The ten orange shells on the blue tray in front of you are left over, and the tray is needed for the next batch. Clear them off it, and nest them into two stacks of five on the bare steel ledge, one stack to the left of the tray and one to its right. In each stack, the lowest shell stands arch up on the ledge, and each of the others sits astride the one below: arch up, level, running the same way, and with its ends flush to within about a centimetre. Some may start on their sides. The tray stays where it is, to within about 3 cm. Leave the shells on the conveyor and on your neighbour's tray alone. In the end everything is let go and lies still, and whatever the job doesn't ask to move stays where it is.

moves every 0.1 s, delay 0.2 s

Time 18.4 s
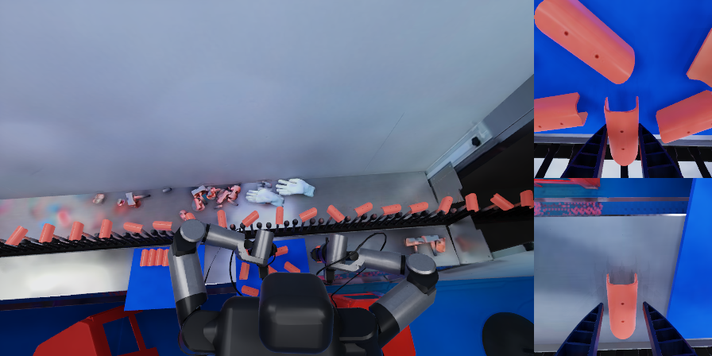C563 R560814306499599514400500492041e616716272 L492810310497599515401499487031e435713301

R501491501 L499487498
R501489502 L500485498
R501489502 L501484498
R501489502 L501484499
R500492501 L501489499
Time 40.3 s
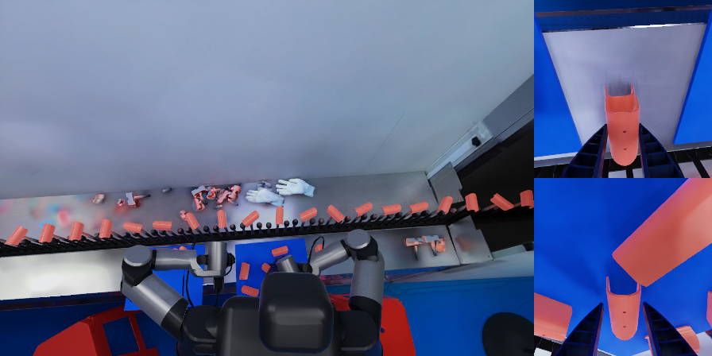C563 R500816289476595517442500419041e579727294 L445811299487598515401488492031e397712277

hold
hold
hold
R499500500500500500480 L500500500500500500514
R499499500500500500480 L500500500500500500513
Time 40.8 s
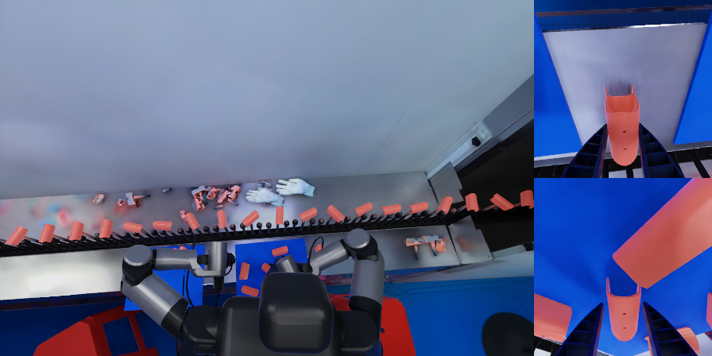C563 R500816289476596517442500418041e578726295 L445811299487598515401488492031e398711277

R500493501500500500488 L500494500500500500510
R501488501500500500492 L500488500
R500484502500500500492 L500485500
R500484502500501500492 L500485501
R499484503 L500486500e501485501
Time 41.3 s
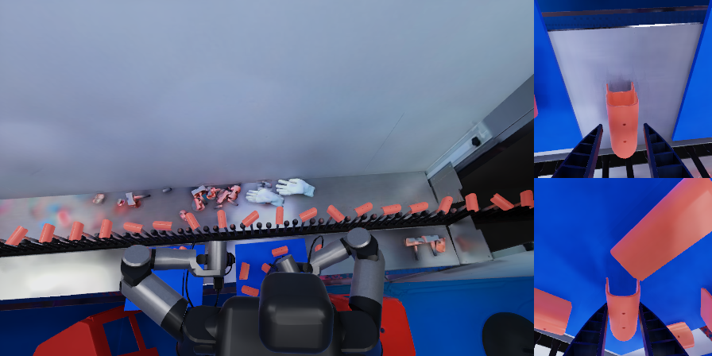C563 R500814289476596516443500418030e578725295 L445809299487598514401488492043e397710277

R500491503 L499491501e501489501
R500496503 L499497500
R500499502
hold
hold
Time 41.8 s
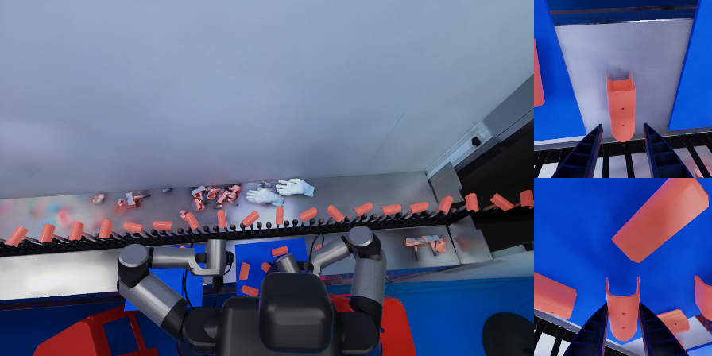C563 R500809289476596516442500418030e580722295 L445805300487598515401488492043e397706277

R503498504500503501490e507502498
R512494512498511503490e523507491
R527491522496522506490e544512480
R547490530496531506490e559513467
R569492533496536504490e566510456
R588494531498538501490e566502447
R599495523499536497490e559493444
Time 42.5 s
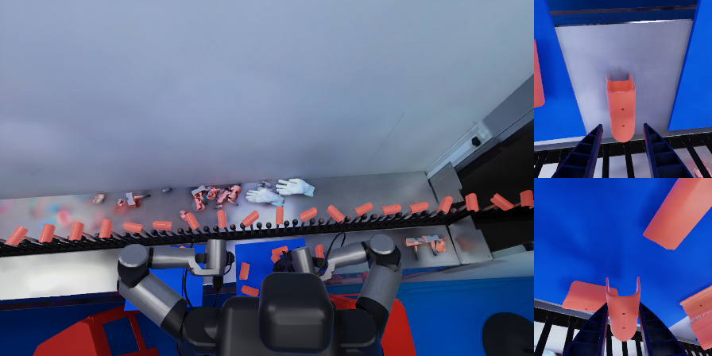C563 R514805299475595521419492442030e596725286 L445805300487598515401488492043e397706277

R596495512500530493490e546486448
R579494504501522493490e532484459
R550495500501513495490e519488474
R521498499500505498490e507495489
R504500500
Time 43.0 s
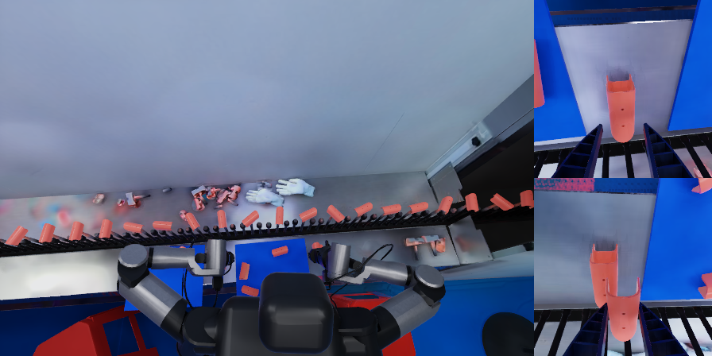C563 R554802308494596529401497488030e620721264 L445805300487598515401488492043e397706277

hold
hold
hold
hold
L505501502500502500500e503501503
L519503507499509498500e510503512
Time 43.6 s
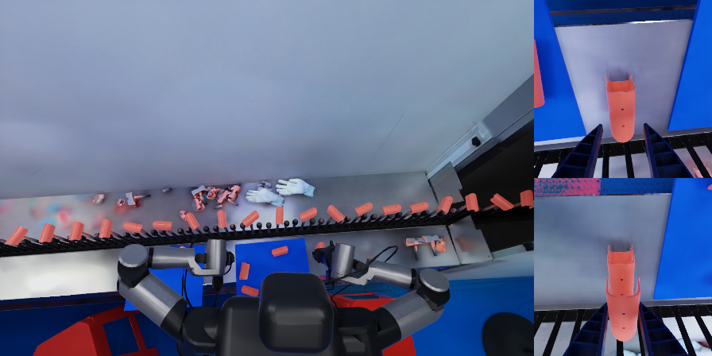C563 R559801307497596529400499493030e622720261 L445805300487598515401488492043e398706278

L538505513498519497500e521504523
L555506518499528496500e533504533
L568505519500534496500e544502538
L574504518501538498500e555498539
L578503515502541499500e563494536
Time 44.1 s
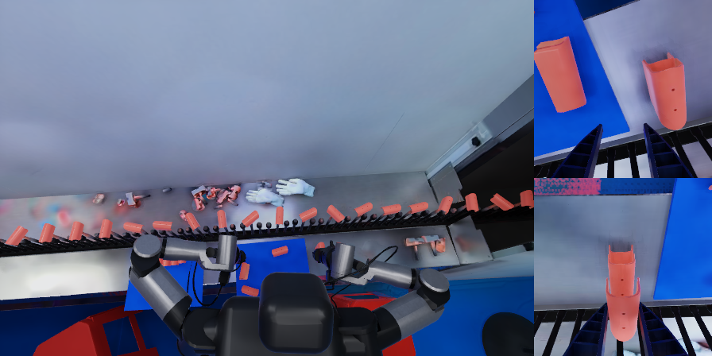C563 R560801307497596529400499493030e622720261 L463807304496599515403492524043e408707287

L576502511504542501500e567491529
L569500508505540502500e567488521
L561500504506537503500e563486513
L550500503506531503500e555487507
L537501501505524503500e542490502
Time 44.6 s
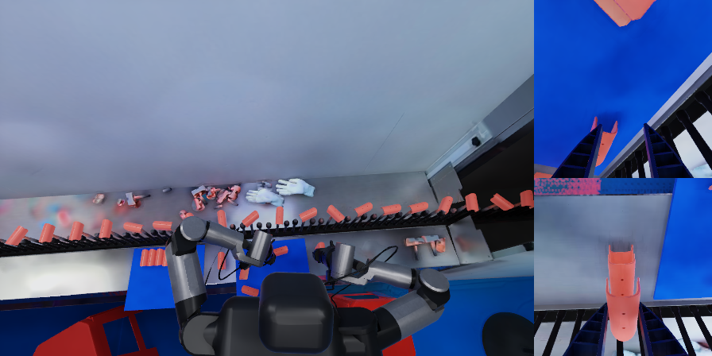C563 R560801307497596529400499492030e622720261 L497808309507598517439491579043e436705301

L521501502504514502500e526494500
L508500501502505501500e511498500
hold
hold
hold
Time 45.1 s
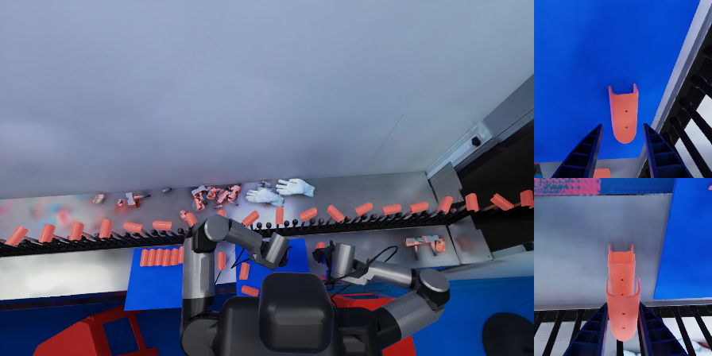C563 R560801307497596529400499492030e622720261 L513809309510597521470483594043e453701303

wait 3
R500503499 L500502501
R500506499 L499505501
R500508499 L499506500499499500500e492517501
R499506499 L499506499e490520501
R499504499e499494505 L500505499
R499503499e499493506 L500505500
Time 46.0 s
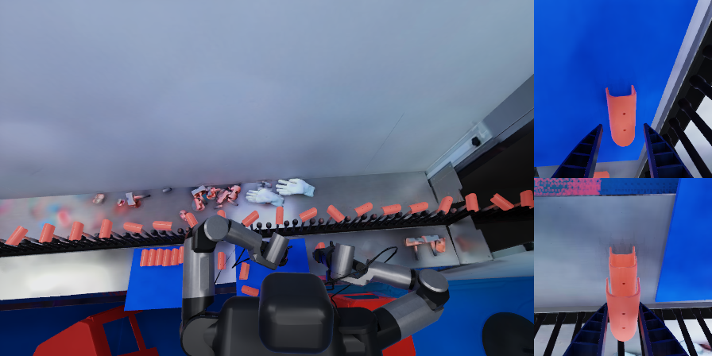C563 R560803308497595530400499493030e622721261 L513810309510597522471482594043e453703303

R501502500 L499505501
R500502500 L500506500e494516500
R500502500 L500506500e493518499
R499502500 L500505499
R499503500e499495505 L499504501
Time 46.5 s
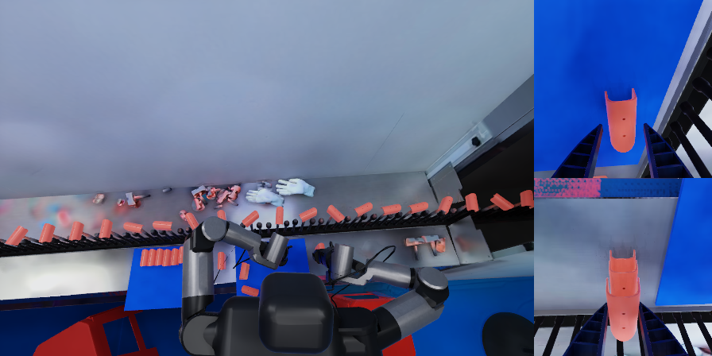C563 R560804307497596529400499492030e621719262 L513812310510597521471483594043e450709303

R499503499e499494506 L499504501
L499504500
R500501500 L500505499e497512499
R500501500 L500505500e496513499
R500502500 L500504499
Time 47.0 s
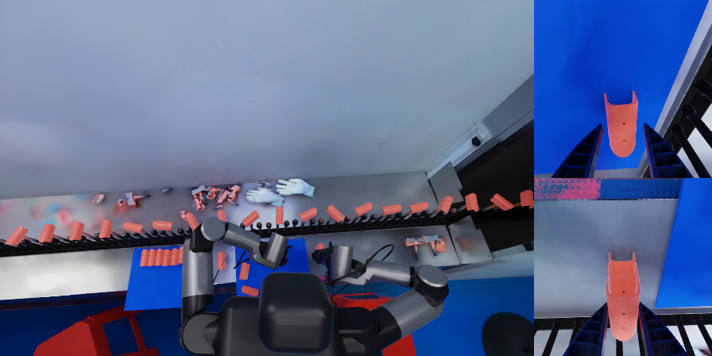C563 R560805307497596529400499492030e621718263 L513813310510597521470483594043e449711303

R500502500 L500504500
R500502499 L500504500
R499502499 L500504500
R499502499e498496505 L499503499
Re498496505 L499502499e498506499
